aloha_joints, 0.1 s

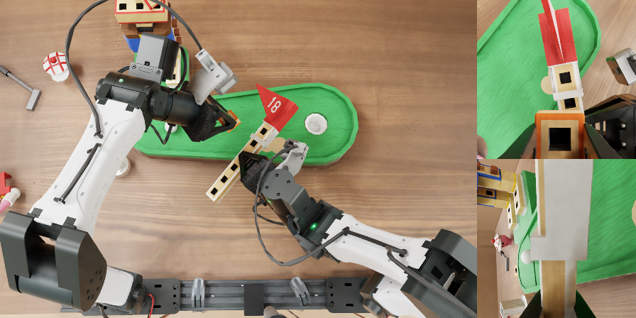R joints 50 84 25 30 14 80, 272 12 101, 73 49 -47, -21 -50 -84, 16. L joints -16 94 77 -52 40 26, 323 49 192, 9 -70 -71, -78 -50 39, 31. Camera 32 22 907, 28 1 -96, -1 -100 -1
[-0.278, 1.644, 1.347, -0.910, 0.699, 0.462, 0.31, 0.873, 1.462, 0.430, 0.521, 0.246, 1.398, 0.16]

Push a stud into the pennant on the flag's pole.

[-0.335, 1.727, 1.439, -0.899, 0.736, 0.420, 0.19, 0.893, 1.478, 0.483, 0.491, 0.385, 1.480, 0.00]
